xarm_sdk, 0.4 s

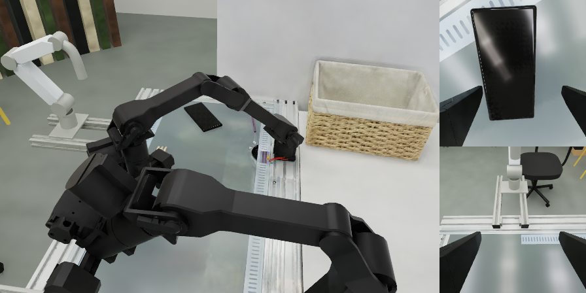R -354 -302 275, -77 0 -64, 1 100 0, 86. L -360 27 50, 2 2 -100, 48 88 2, 86. Camera -80 -596 774, -11 76 -65, 99 14 1
right.set_servo_cartesian([-353.5, -301.7, 274.6, -179.8, -50.4, 179.5])
right.set_gripper_position(850)
left.set_servo_cartesian([-360.0, 26.8, 50.3, 178.7, 0.5, 151.6])
left.set_gripper_position(850)

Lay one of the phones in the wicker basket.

left.set_servo_cartesian([-369.2, 17.6, 31.9, 178.6, -2.5, 154.1])
